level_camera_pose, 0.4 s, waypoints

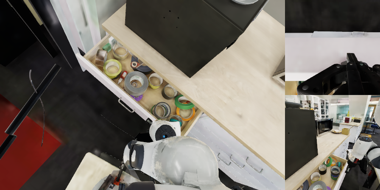R 194 880 60, 12 98 16, -77 -1 64, 0. Camera 811, 14 96 25, 99 -15 0
R548720265512598516423499564000

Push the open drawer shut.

R561722281522594527422500563000
